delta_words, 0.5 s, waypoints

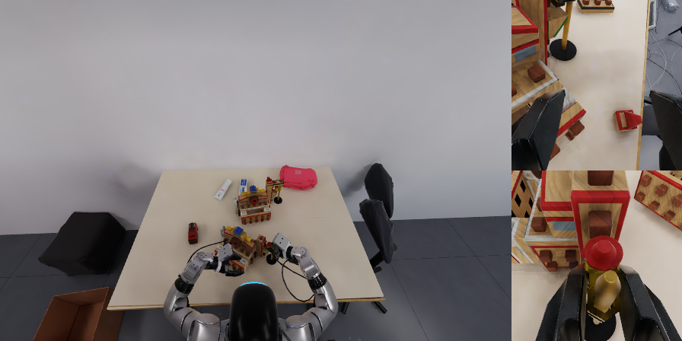R 68 884 382, -75 50 43, 50 0 87, 19. L -59 866 297, 87 48 8, 24 -29 -93, 63. Camera 1004, 0 72 70, 100 -1 0

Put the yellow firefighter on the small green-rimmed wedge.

R down 7 near 1 tipaway 0 close 19 L right 0 tipaway 0 open 1
